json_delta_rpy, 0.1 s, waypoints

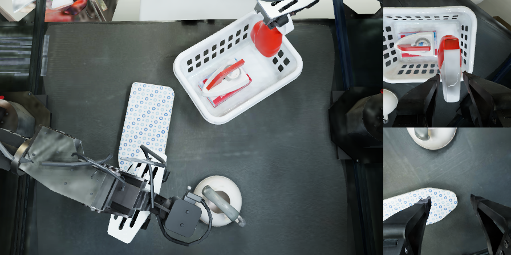R 167 -73 183, 9 18 -98, 91 -41 1, 52. L -164 175 257, -12 -7 -99, -55 84 0, 31. Camera 146 5 773, -19 0 -98, 1 100 -1

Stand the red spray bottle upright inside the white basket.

{"right": {"position": {"x": 0.4, "y": -0.2, "z": -0.3}, "rotation": {"roll": 0.0, "pitch": 0.0, "yaw": -0.1}, "grip": 0.87}, "left": {"position": {"x": -1.0, "y": -1.2, "z": -10.0}, "rotation": {"roll": 0.0, "pitch": 0.0, "yaw": 1.0}, "grip": 0.00}}
